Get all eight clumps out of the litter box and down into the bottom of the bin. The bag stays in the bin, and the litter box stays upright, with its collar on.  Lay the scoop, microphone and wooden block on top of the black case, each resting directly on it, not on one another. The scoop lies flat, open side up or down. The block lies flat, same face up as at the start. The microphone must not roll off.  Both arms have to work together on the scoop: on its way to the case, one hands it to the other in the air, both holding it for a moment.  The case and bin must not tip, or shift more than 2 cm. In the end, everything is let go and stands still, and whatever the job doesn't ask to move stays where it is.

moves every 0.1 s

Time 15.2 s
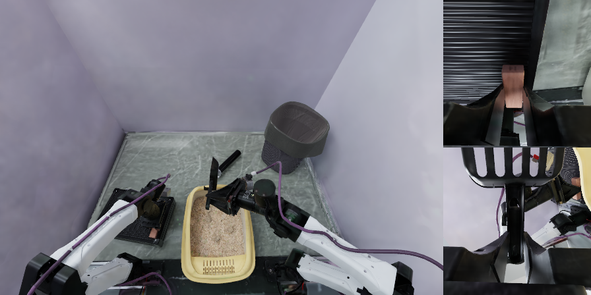C551 R493640314415529544512592463022 L438700305501600510599501486025

R498475505507504511490 L500505504
R499477504506503510490 L500505504
R500477502506502508490 L500505504
R500479501506501508490 L500505504
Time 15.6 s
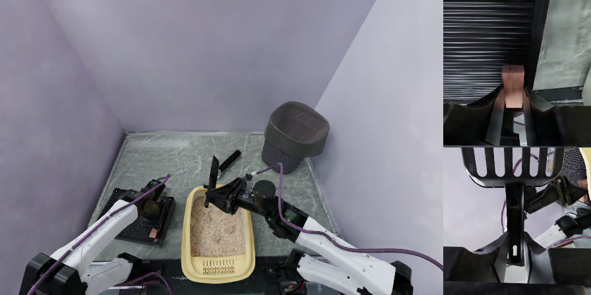C551 R493639315415526547508592463022 L438700305501600510599501486025

R500480500507500507490 L500505504
R500481500507500507490 L500505504
R500480500507500506490 L500505504
R500481500506500506490 L500505504
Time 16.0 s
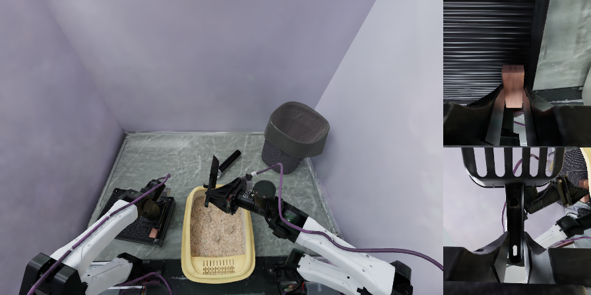C551 R493639315415525547507593463022 L438700305501600510599501486025

R500481500506500506490 L500505504
R500481500506500506490 L500505504
R500481500506500506490 L500505504
R500481500506500506490 L500505504
R500481500506500506490 L500505504
R500482499506500506490 L500505504
R501485499505500505490 L500505504
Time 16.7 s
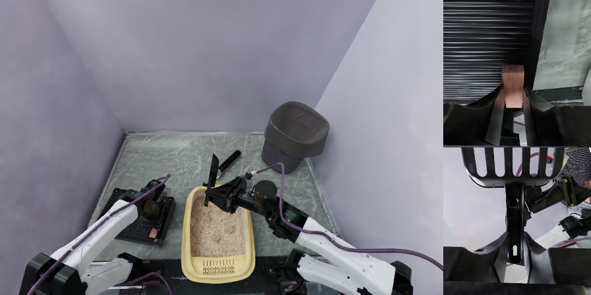C551 R493636315415521547504594465022 L438700305501600510599501486025

R501489499504500503490 L500505504
R500494499 L500505504
R500497500 L500505504
R500498500 L500505504
R500497500 L500505504
R500498500 L500505504
R500498500 L500505504
R500498500 L500505504
R500498500 L500505504
R500498500 L500505504
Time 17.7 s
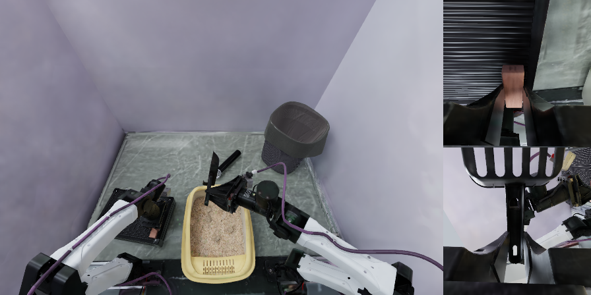C551 R493634315414519548502594467022 L438700305501600510599501486025

R500498500 L500505504
L500505504
L500505504
L500505504
L500505504
L500505504502501499520
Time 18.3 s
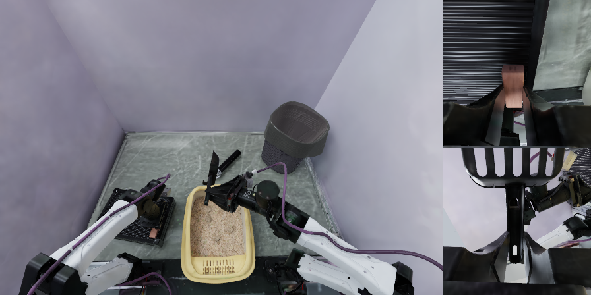C551 R493634315414518548502594467022 L438700305501600510599501486025

L500505504502501499520
L500504504502501499519
L504504503
L504504503
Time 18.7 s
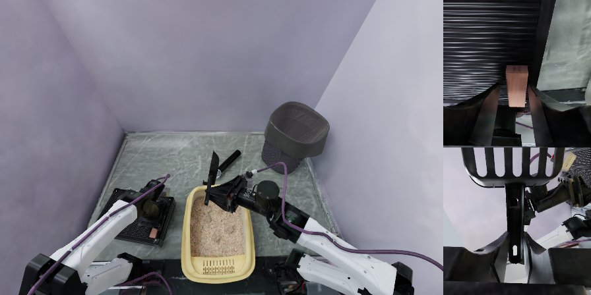C551 R493634315414518548502595468022 L437700305499599510599502486043

L504504503
L504504503
L504500503
L504496503
L504484503
L504471503
L508458505501500495500
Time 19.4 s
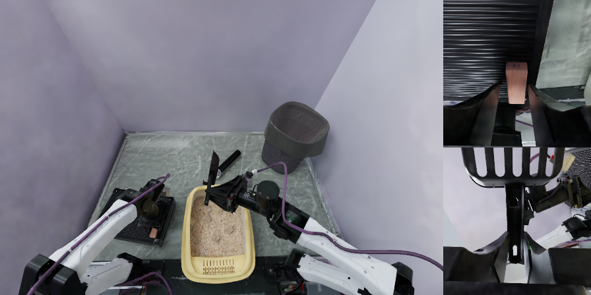C551 R493634315414518548502595468022 L437697305500600509599502486044

L510448508502499492500
L516450508500497486500
L519454505498495482500
L524460505496494477500
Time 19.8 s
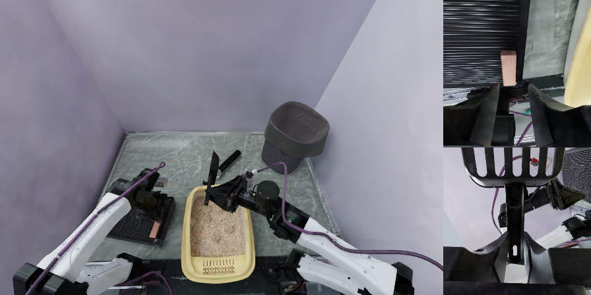C551 R493634315414518548502595468022 L441684308510599511599491489044

L529462505495494474500
L533463507495493471505
L535463509496493470505
L536462510496492469508
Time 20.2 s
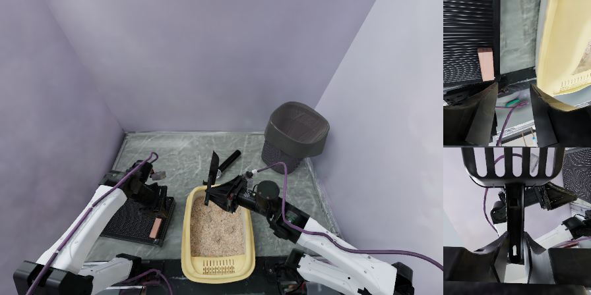C551 R493634315414518548502595468022 L448677311532595507595468499049

L536462511497492468506
L537460512497492468506
L537459512498492467500
L537456514499492467500
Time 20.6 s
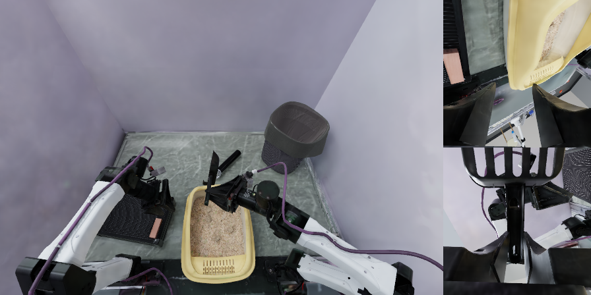C551 R493634315414518548502595468022 L457670313554584505583445511055

L536455516500492467500
L536453518501491466500
L536452519501491466500
L535451519501491466500
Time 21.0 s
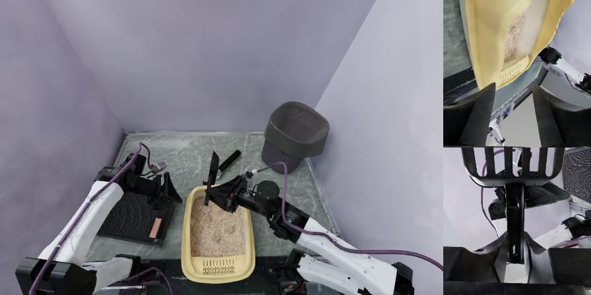C551 R493634315414518548502595468022 L466661317574567509564426521055

L534452516500492466500
L533453513500492466500
L533451512501493466500
L533448512502493466500
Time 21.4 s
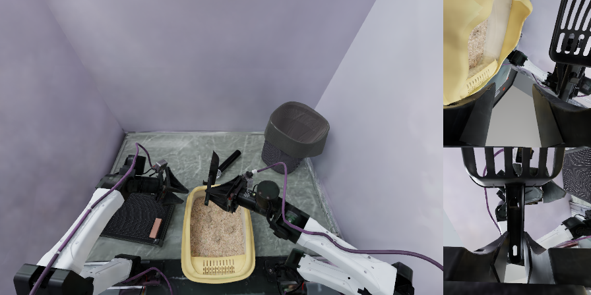C551 R493634315414518548502595468022 L473654322587547517539414533055

L534445512503494466500
L530446512503495468500
L526447511504496470500
L520451509506497476500
